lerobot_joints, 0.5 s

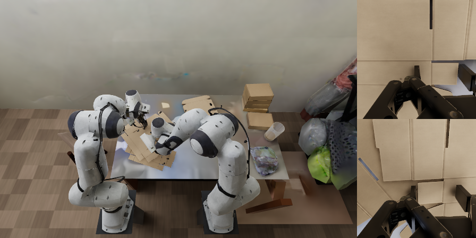R joints 24 29 17 -129 -25 161 111, 401 83 14, 8 7 -99, 76 64 11, 61. L joints -2 31 -6 -120 -3 146 44, 554 213 13, -9 -7 -99, 77 63 -11, 60. Camera -142 -31 1247, 52 -2 -86, 0 -100 2
{"right_j1.pos": 24.4, "right_j2.pos": 28.7, "right_j3.pos": 16.7, "right_j4.pos": -129.1, "right_j5.pos": -25.3, "right_j6.pos": 160.8, "right_j7.pos": 110.8, "right_grip.pos": 69, "left_j1.pos": -1.9, "left_j2.pos": 31.0, "left_j3.pos": -6.4, "left_j4.pos": -119.5, "left_j5.pos": -3.1, "left_j6.pos": 145.6, "left_j7.pos": 43.8, "left_grip.pos": 68}

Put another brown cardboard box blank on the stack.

{"right_j1.pos": 24.4, "right_j2.pos": 28.7, "right_j3.pos": 16.7, "right_j4.pos": -129.1, "right_j5.pos": -25.3, "right_j6.pos": 160.8, "right_j7.pos": 110.8, "right_grip.pos": 68, "left_j1.pos": -2.0, "left_j2.pos": 30.5, "left_j3.pos": -6.8, "left_j4.pos": -120.7, "left_j5.pos": -3.2, "left_j6.pos": 146.4, "left_j7.pos": 43.6, "left_grip.pos": 68}
